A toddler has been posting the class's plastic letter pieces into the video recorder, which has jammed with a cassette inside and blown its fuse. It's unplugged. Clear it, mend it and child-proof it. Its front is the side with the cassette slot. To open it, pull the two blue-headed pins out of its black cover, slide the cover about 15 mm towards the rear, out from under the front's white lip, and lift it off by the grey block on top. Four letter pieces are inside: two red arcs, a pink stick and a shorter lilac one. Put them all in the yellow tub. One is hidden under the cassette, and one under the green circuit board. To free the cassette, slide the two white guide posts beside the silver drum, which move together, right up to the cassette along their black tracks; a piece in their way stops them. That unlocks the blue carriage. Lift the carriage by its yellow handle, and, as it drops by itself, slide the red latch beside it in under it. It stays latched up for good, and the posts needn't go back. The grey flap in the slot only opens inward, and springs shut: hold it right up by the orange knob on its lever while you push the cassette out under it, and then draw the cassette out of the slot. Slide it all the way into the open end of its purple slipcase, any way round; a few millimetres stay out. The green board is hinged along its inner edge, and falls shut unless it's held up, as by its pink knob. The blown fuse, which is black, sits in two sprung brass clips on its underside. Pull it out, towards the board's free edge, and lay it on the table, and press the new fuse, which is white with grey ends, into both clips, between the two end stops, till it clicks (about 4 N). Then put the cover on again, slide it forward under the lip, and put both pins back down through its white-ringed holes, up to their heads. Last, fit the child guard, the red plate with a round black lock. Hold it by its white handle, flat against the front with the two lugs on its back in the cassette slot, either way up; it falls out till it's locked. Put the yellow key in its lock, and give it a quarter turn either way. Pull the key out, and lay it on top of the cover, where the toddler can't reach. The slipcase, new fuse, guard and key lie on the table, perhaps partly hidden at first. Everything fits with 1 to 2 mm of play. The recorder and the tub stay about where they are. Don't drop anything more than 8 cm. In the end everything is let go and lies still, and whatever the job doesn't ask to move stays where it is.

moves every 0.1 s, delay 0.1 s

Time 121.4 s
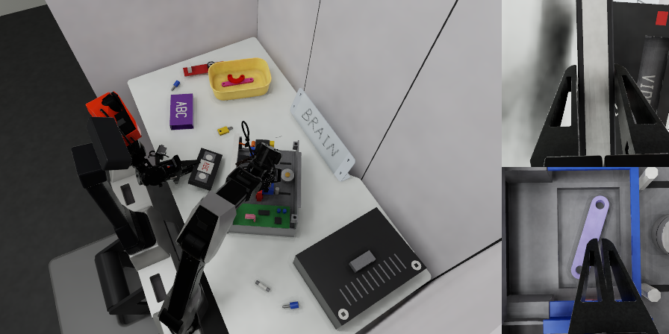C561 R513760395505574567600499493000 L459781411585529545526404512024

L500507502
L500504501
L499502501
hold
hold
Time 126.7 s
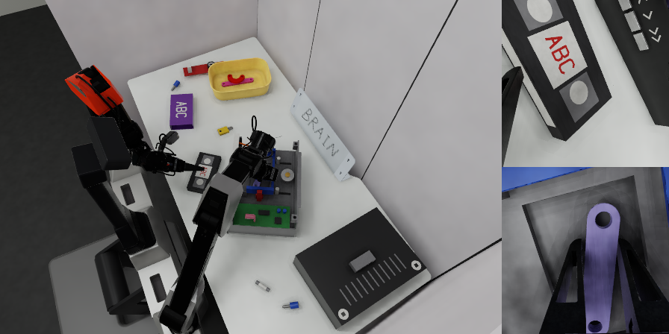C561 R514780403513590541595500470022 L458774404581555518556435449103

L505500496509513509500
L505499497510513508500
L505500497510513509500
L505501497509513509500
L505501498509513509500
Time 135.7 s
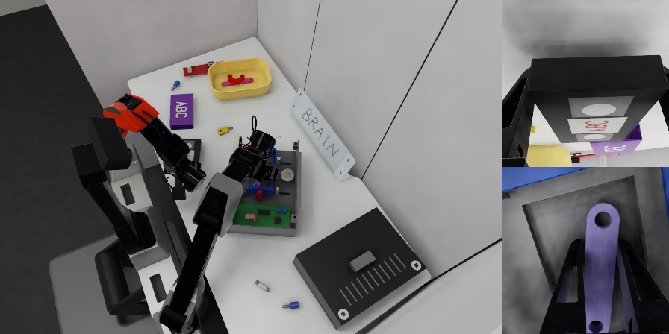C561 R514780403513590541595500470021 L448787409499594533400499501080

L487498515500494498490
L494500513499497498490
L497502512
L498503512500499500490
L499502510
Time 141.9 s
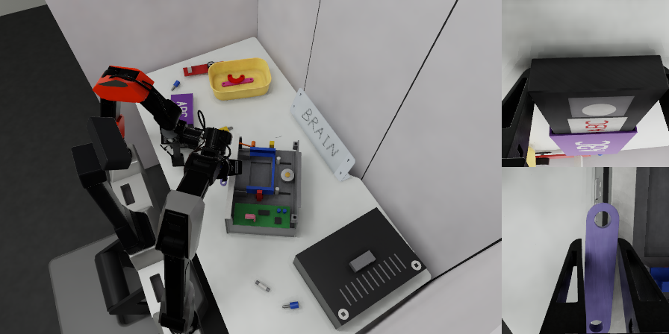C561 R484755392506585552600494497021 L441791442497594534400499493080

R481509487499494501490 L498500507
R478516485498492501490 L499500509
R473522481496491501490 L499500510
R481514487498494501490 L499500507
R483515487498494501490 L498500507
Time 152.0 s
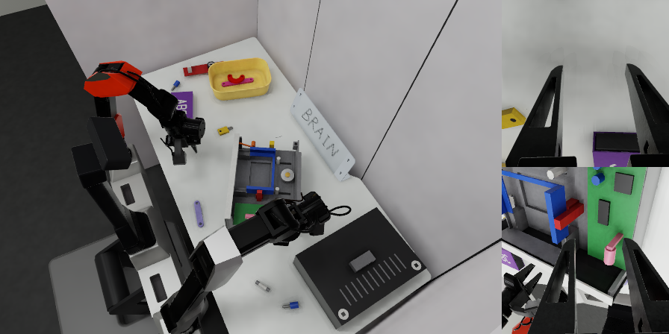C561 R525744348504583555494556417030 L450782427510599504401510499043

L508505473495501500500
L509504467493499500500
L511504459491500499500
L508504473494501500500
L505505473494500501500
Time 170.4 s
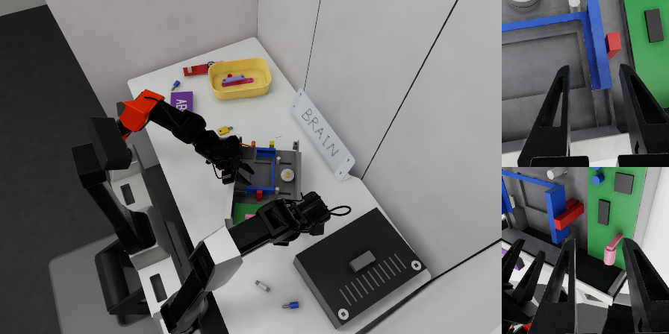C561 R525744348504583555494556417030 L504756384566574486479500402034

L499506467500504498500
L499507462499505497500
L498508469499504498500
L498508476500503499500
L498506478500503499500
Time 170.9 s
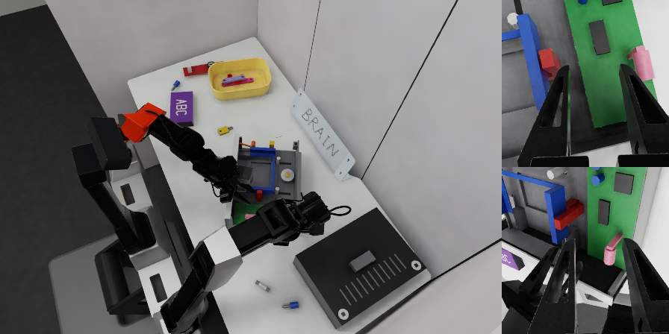C561 R525744348504583555494556417030 L504758369568570480472500404034

L498504480499503498500
L497505482
L497504486
L498503488500502499500
L498503490
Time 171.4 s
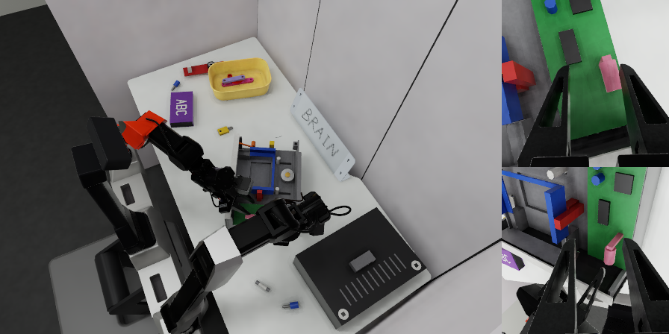C561 R525744348504583555494556417030 L503759361569568477469500405034

L498502491
L498501491
L498502490500502499500
L499503493
L498501496
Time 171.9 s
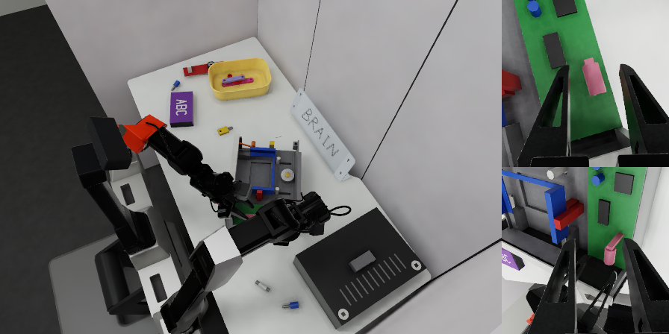C561 R525744348504583555494556417030 L503760358570568476468500405034

L499499498
L499499498
L499499498
hold
hold
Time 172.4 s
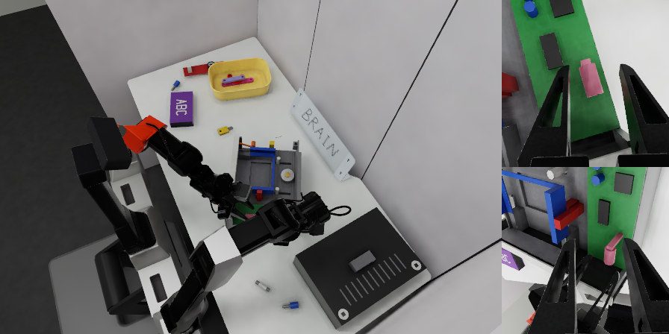C561 R525744348504583555494556417030 L503760357570567476467500405034

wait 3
L501505501500500501500
L502509502501500502500
L503512503501500503500
L502510502
L503509503501500502500
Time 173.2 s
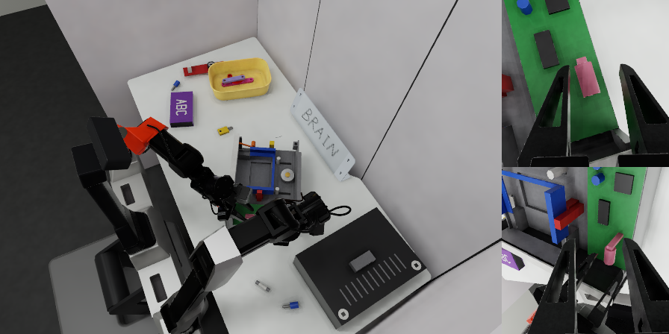C561 R525744348504583555494556417030 L503763356568569476466500406034

L502508503
L502510502501500502500
L501510503501501503500
L502507502
L502505503
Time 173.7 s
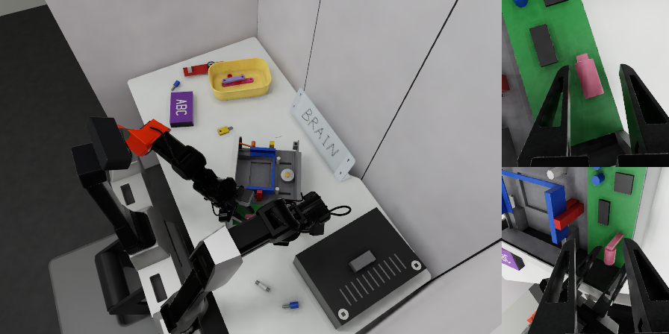C561 R525744348504583555494556417030 L503766357566571475465500406034

L502503502
L501502502
L501502502
L501501502
L501501502
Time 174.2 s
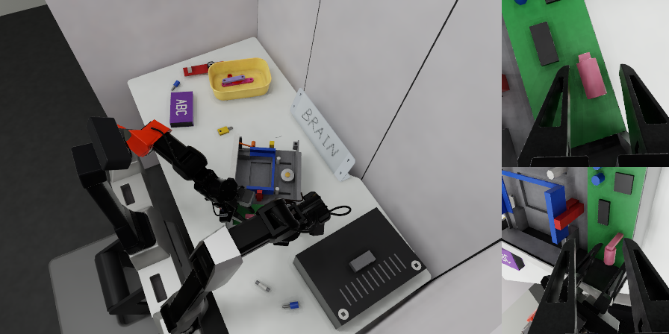C561 R525744348504583555494556417030 L503767357566571476465500406034

hold
hold
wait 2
L500501500501500500492
L500501500501500500492
L500501500500500500484
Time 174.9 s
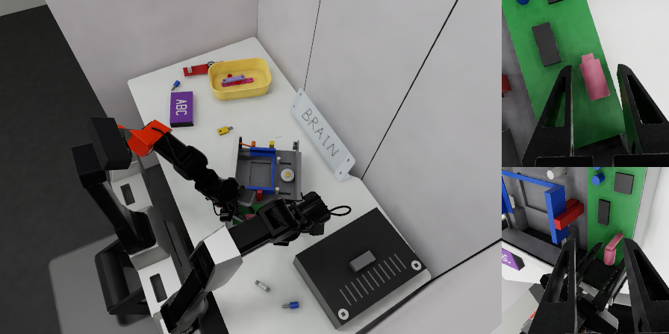C561 R525744348504583555494556417030 L504767357566571476465500406029

L500500500500500500484
L499499500500500500487
L500499500500499500489
L500499500500499500493
R500500500500500500489 L500491505498495494493
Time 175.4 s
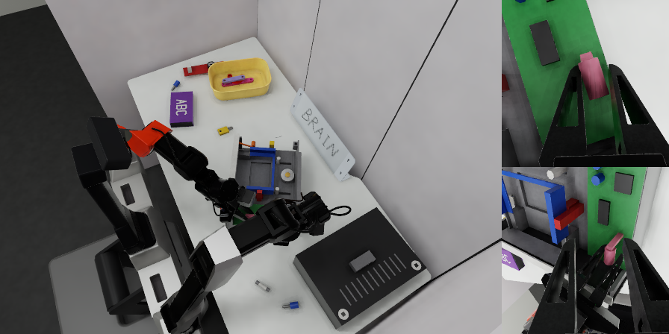C561 R525744348504583555494556417030 L504768357565572476465500406017

R500500500500500500489 L500483509496491488493
R500510507500500500494 L500477517496489485490
R500519514 L501475524496487485490
R497515510 L501480521497491491490
R497513509 L502487521499492492490
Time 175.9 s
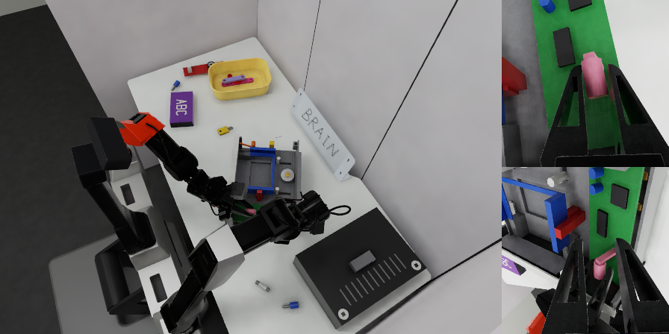C561 R526748351504583556493556417020 L504763361580557483479501402016

R500514510 L503491520498491491490
R499515510 L502494521499491492490
R499509506 L502496515499494495490
R499507505 L502498513500497496490
R500507506 L502500512500498496490
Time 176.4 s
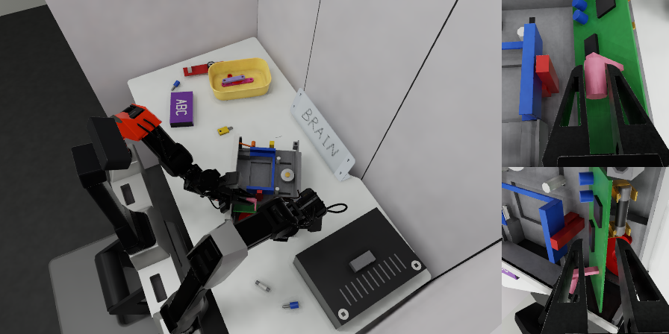C561 R526753355505583556494556417020 L505760368588547491489500401015

R499508506 L502500513500498496490
R499507505 L502500512500499496490
R499508505 L502500511500499496490
R500508505 L501500510500499496490
R500508505 L501500509500499496490
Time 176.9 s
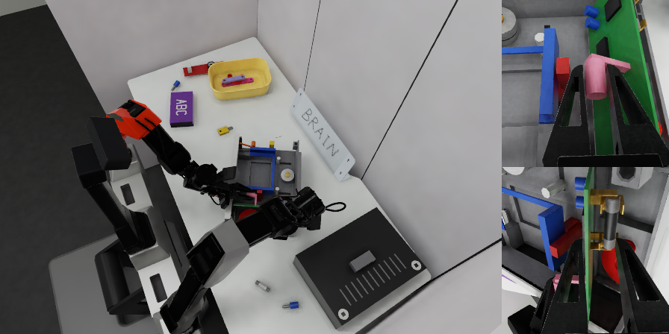C561 R526756357505583556494556418020 L505759372591540492491500400015

R500505503 L501501506
R499502502 L501501504
L501501502
L501501502
L501501502
L501501502
L501500502
L501500502
L501500502
hold
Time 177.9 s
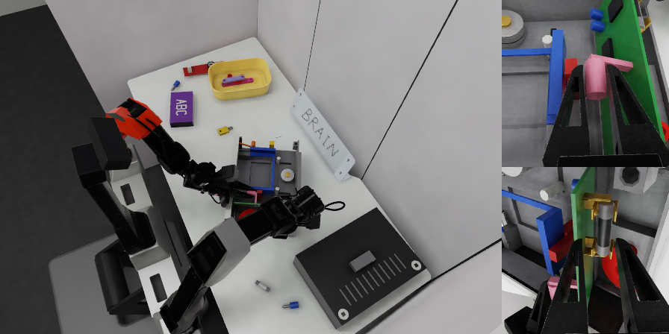C561 R526758358505583556494556417020 L505760373592537492492501400014

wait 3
R500506503
R500511505
R499512505
R500510504501500501500
R500509503
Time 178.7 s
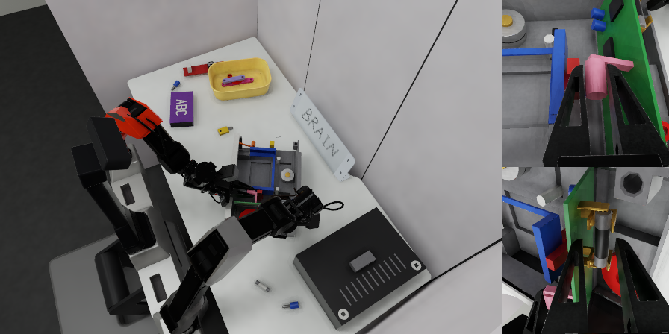C561 R526761360505583556494556418020 L505760374592538493492501400014

R500508503
R499507503
R500507503501499500500
R500506502
R499504501
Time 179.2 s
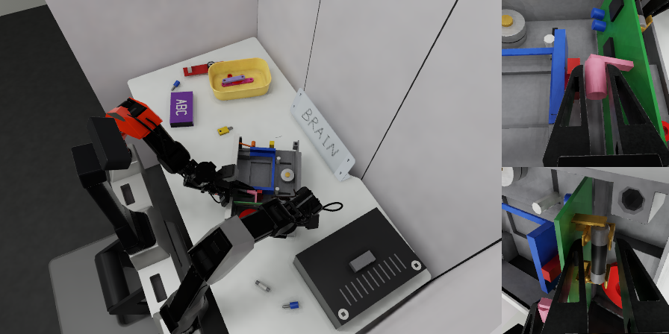C561 R526764361505582557494557418020 L505760374592538493492501400014

hold
hold
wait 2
R500498501
R500497502499500501500
R499498502
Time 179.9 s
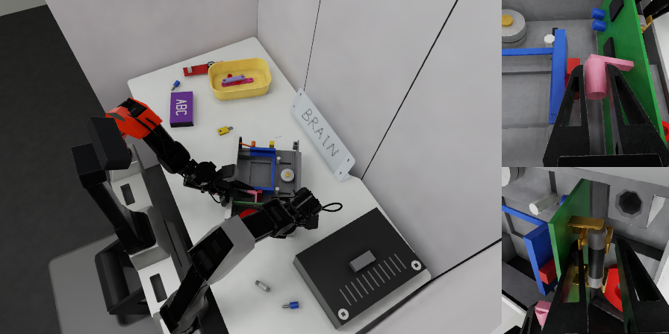C561 R526765361504582557494557418020 L505760374592538493492501400014

hold
hold
hold
hold
hold
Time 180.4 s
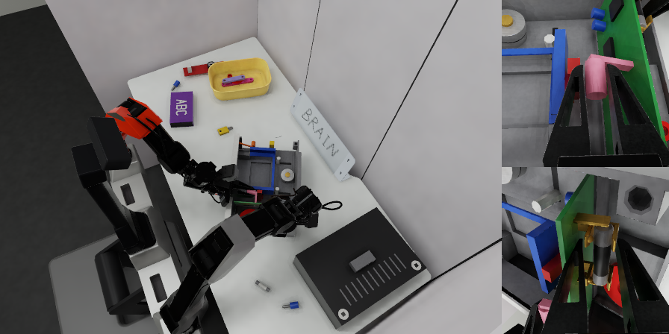C561 R526765362503582557494557418020 L505760374592538493492501400014

hold
R500500499500500500480
R500500500500500500480
R500500500500500500491
R500500500500500500491
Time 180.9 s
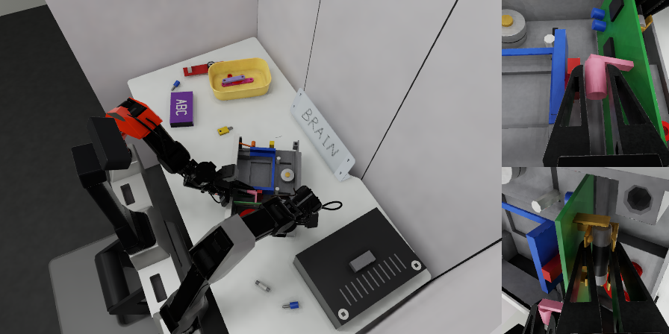C561 R525765362503582557494557418009 L505760374592538493492501400014

R500500500500500500491
hold
R501495497
R502491495
R502485493
R502480490
R501486476496506500491
R501497466493509500491
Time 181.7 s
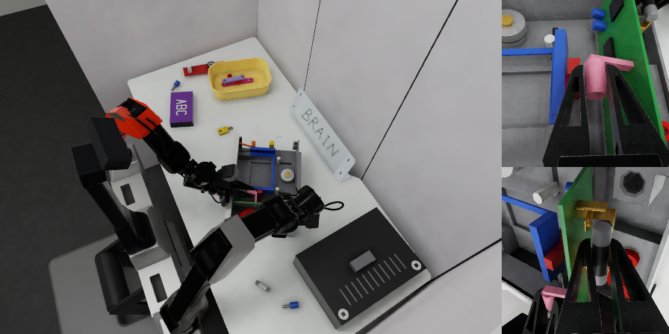C561 R525761359502584555492555417010 L505760374592538493492501400014

R499501476495506501491
R496505476494506502491
R496510470492508502491
R494511466491508503491
R493511466492508502491
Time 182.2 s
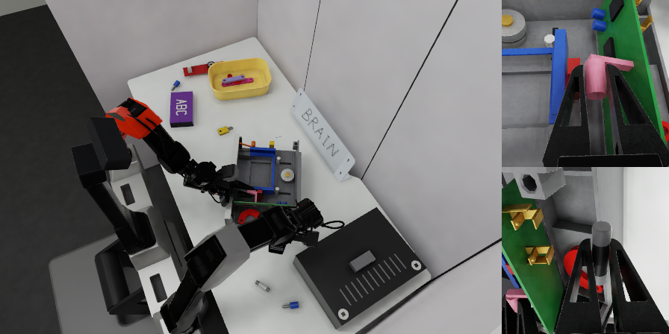C561 R525763347506589544482545412010 L505760374592538493492501400014

R491512466492508502491
R490512465492509502491
R491514466492509503491
R491516467493509504491
R491517468493509504491
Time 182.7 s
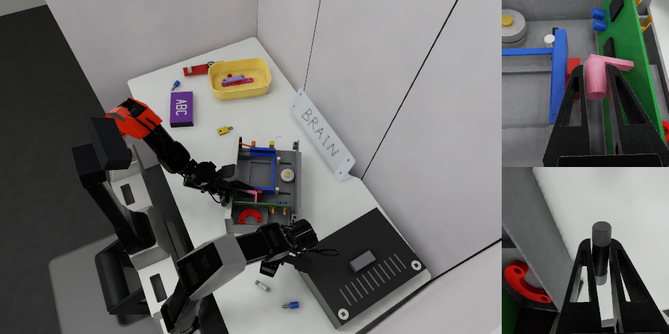C561 R521770330506596529468529410010 L505760374592538493492501400014

R489517468492509503491
R488517469491508503491
R488517470491508503491
R487517472492508503491
R486516475492507502491
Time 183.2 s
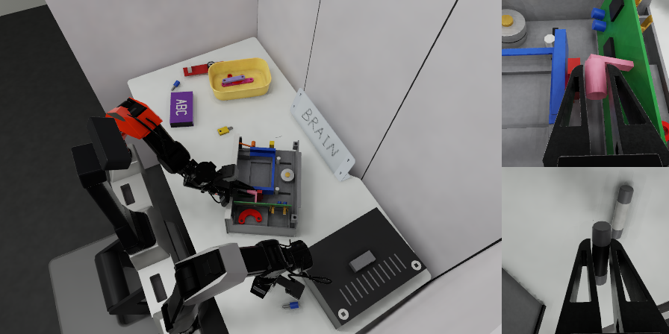C561 R515780314502599512453511413010 L505760374592538493492501400014

R487514478493505502491
R489511483495504501491
R493507489497503501491
R496507494
R499509496
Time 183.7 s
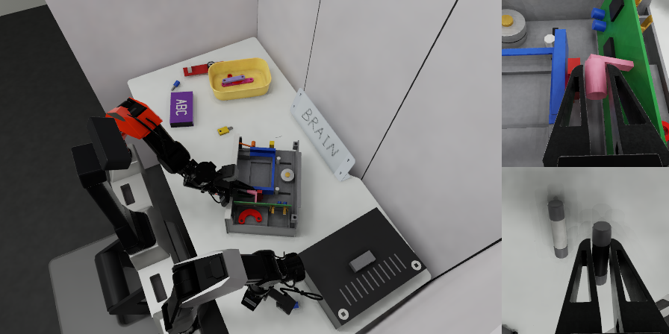C561 R510786306499600502447501415010 L505760374592538493492501400014

R499511496499501500491
R499509497
R499509498
R498509497
R498509497499501500491
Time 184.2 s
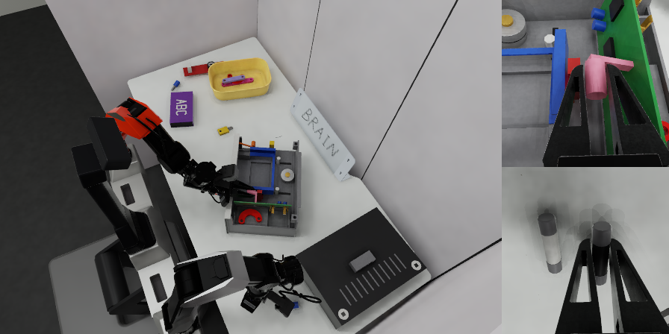C561 R509790305500600501446501416010 L505760374592538493492501400014

R499507497
R500504499
R500502499
hold
hold
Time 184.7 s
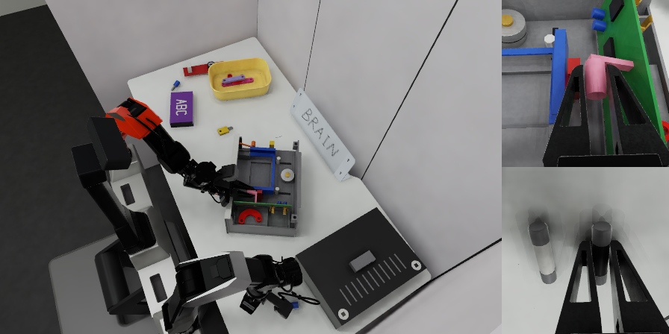C561 R509792304500600501445500416010 L505760374592538493492501400014

R500501499500500500515
R500501499500500500515
R500500500500500500511
hold
hold
hold
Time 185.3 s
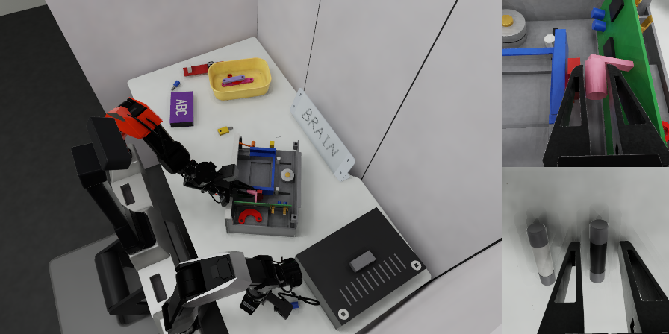C561 R509792304500600501445500416023 L505760374592538493492501400014

hold
R500491500500501500500
R500482500500503500500
R505482506500503499500
R510485512501502497500
R512494517500499498500
R511499518500497500500
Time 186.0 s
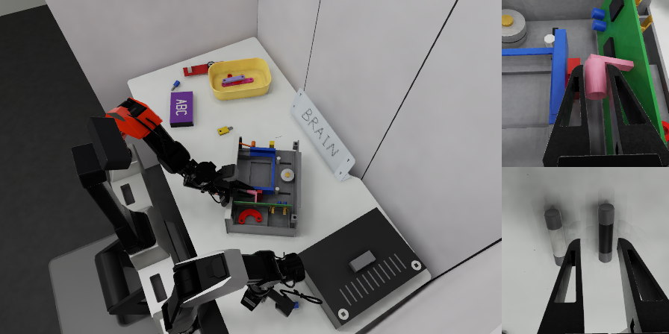C561 R511786306500600500442501419023 L505760374592538493492501400014

R509503516500496502500
R504503510
R501507505
R500509502
R500509502
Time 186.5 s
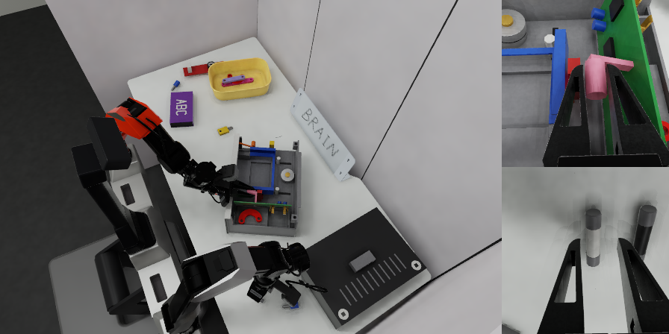C561 R514787311500600500445500417023 L505760374592538493492501400014

R499509501
R499508502
R499508502
R499508502
R499505501
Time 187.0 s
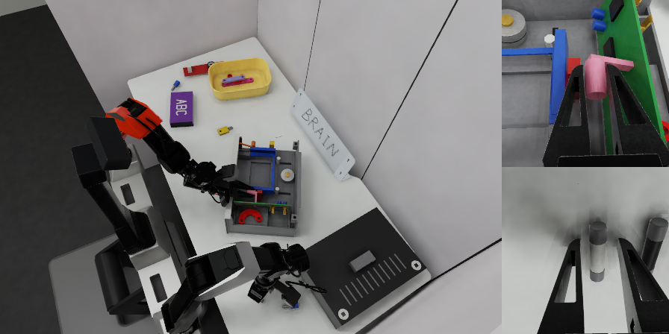C561 R514791311500600500445500417023 L505760374592538493492501400014

R499502501
hold
hold
R500501501500500500477
R500501501500500500477
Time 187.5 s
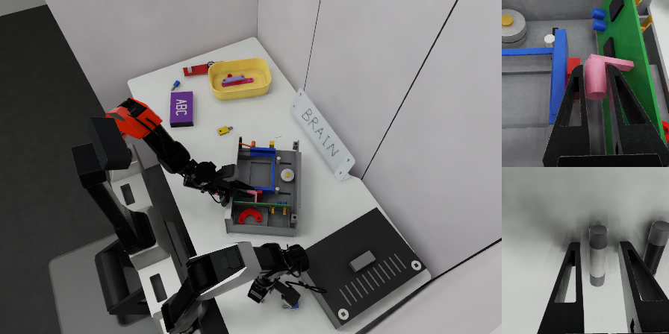C561 R514792311500600500445500417017 L505760374592538493492501400014

R499500501500500500490
R499500500500500500491
R500498500500499500491
R500495500500499500491
R500496500
R500497500
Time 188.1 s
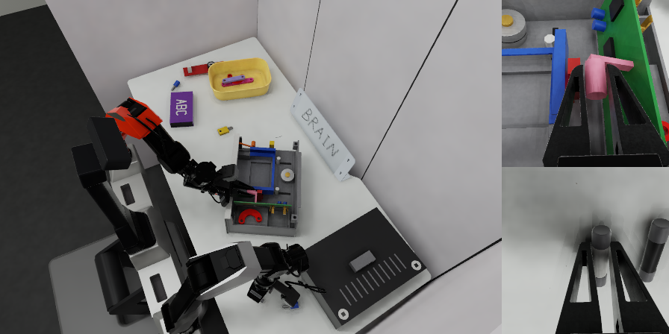C561 R514792311499600500445499417009 L505760374592538493492501400014

R501498500
R501498500
R501498500
R500498500
hold
hold
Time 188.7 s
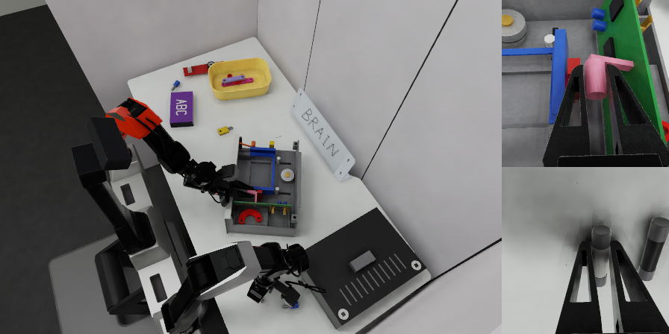C561 R514792311499600500445499417009 L505760374592538493492501400014

R501487501
R501475502
R510469515506496496491
R517469527512492493491
R519472533513490491491
R517474532513489491491
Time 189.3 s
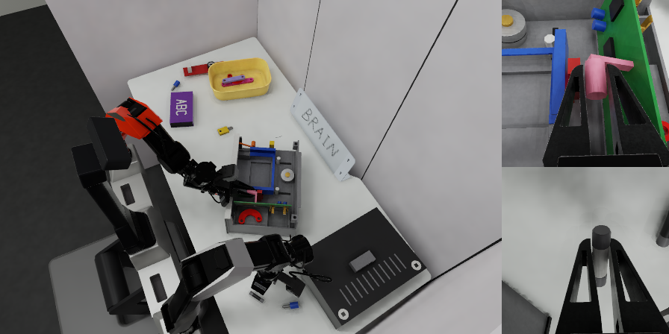C561 R517780318503599510451510413009 L505760374592538493492501400014

R515474534513488495491
R514474535513488498491
R514473539514488497491
R512475541513489497491
R509474542513488496491
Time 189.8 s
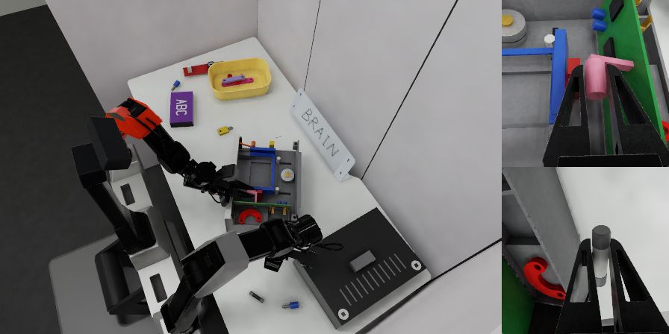C561 R524766336506593535472535411009 L505760374592538493492501400014

R506474542513488496491
R503479535511490496491
R502486528509492497491
R501490522507494498491
R501495514504496498491
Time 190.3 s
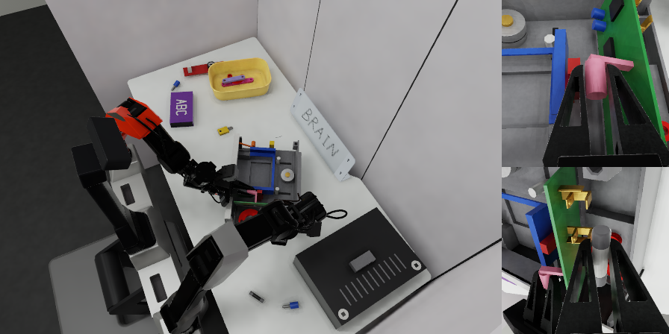C561 R525755353504584554489554417009 L505760374592538493492501400014

R501504509
R502510508
R501512507
R500511506
R500510505
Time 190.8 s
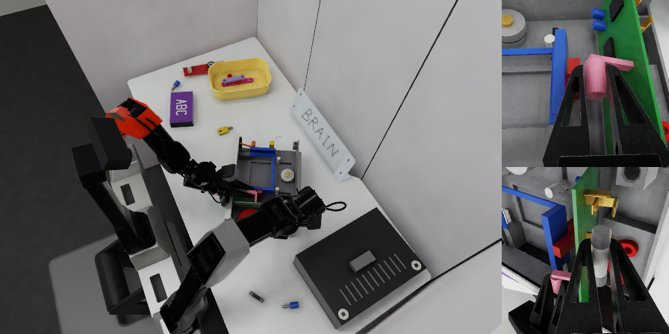C561 R526756357504582557494557418009 L505760374592538493492501400014

R500510505
R501510504
R501509504
R501507503
R500505502
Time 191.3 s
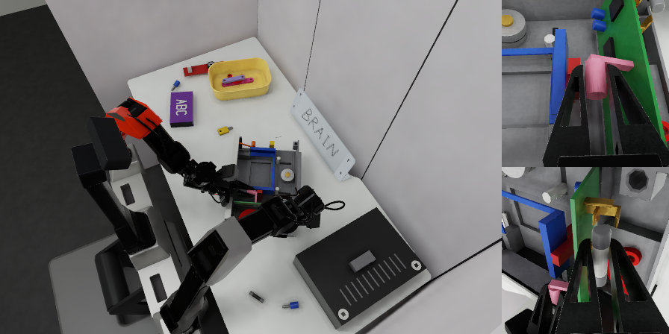C561 R526759360504582557494557418009 L505760374592538493492501400014

R500503500
R501502500
R501502500
R501502500
R501502500
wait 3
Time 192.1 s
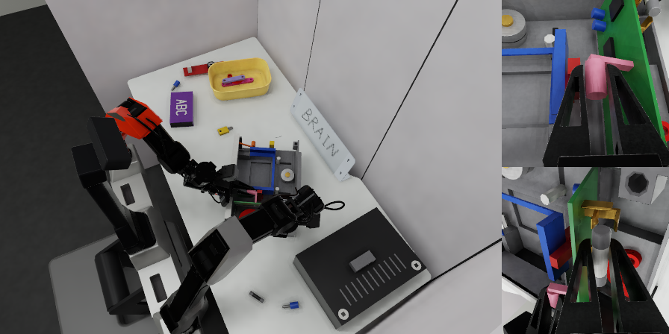C561 R526760360504582557493557418009 L505760374592538493492501400014

hold
R501503501
R501507502499499500491
R500508502
R499508503
R499507503
R499507502
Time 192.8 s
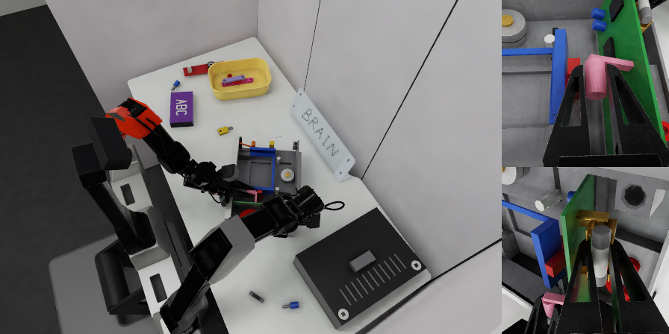C561 R526762361504583556494556417009 L505760374592538493492501400014

R499506502
R499508502
R499509502
R499507501
R499504500
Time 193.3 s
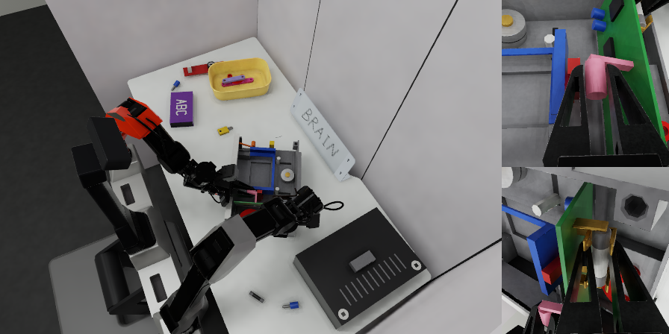C561 R527765361504583556494557418009 L505760374592538493492501400014

R499504501
R499504501
R499504500
R499504500
R499504500
R499504500
R499504500
R499504500
R499504500
R499504500
R499504500
R499504500
R499504500499500501514
R499504500499500501510
R499503500500500501507
R500497500
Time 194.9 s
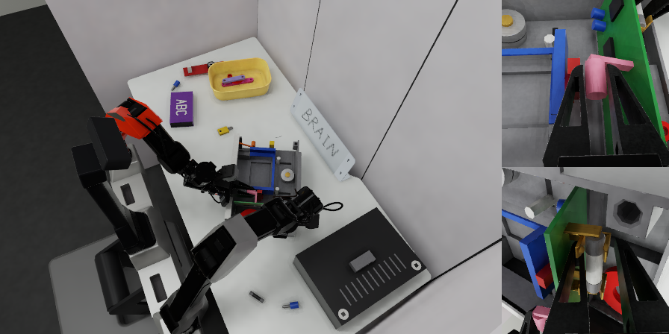C561 R526767362503583555494555417019 L505760374592538493492501400014

R500496500
R500496500
R500486492
R501476484
R501470480
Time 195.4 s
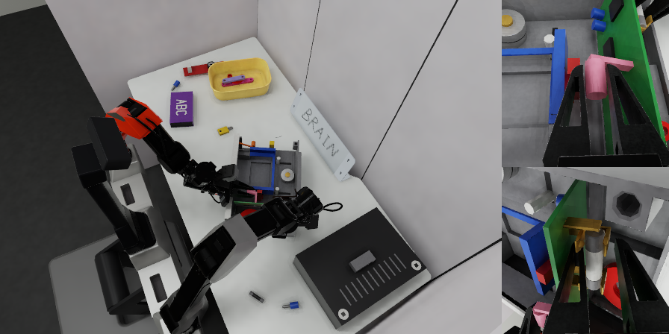C561 R525765360502583555493555417019 L505760374592538492492501400014

R502470480
R502480490
R502491497
R501497500
hold
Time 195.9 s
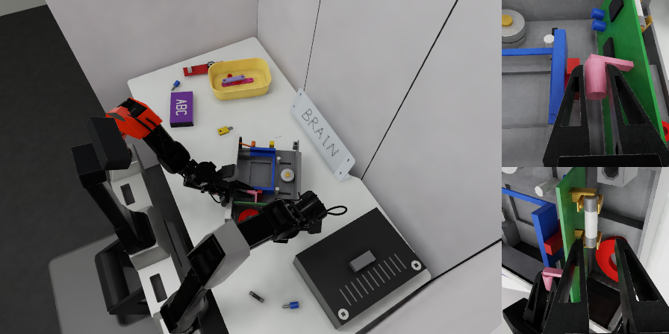C561 R526756354503583556493556417019 L505760374592538492492501400014

hold
R500499500501493496517
R499500500503486492517
R498501500504484491509
R498501499503484491500
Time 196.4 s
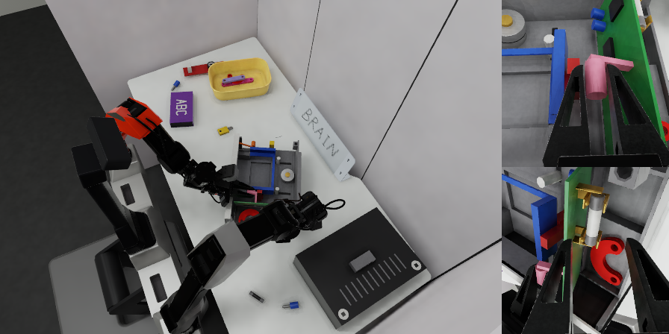C561 R525756355501581558509558419035 L505760374592538492492501400014

R497500499504484491500
R497501499504484491500
R495502498504485492500
R494502499504485492500
R493503498505484492500
